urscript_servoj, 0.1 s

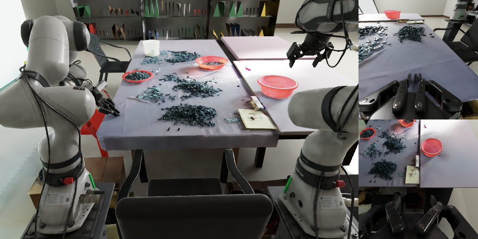R joints -2 -63 -10 -164 -6 126 -6, 346 -439 369, 43 3 -90, 5 -100 -1, 89. L joints 9 51 5 -90 -53 106 144, 611 392 15, -8 -77 -63, -99 10 0, 28. Camera -621 18 680, 87 2 -50, 2 -100 0
servoj([-0.0289, -1.0977, -0.1811, -2.8620, -0.1117, 2.2071, -0.1029]) # right
rq_move(0) # right
servoj([0.1609, 0.8988, 0.0935, -1.5766, -0.9196, 1.8577, 2.5072]) # left
rq_move(175) # left

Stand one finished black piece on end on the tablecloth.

servoj([0.1552, 0.9081, 0.0941, -1.5823, -0.9286, 1.8800, 2.5127]) # left
rq_move(255) # left
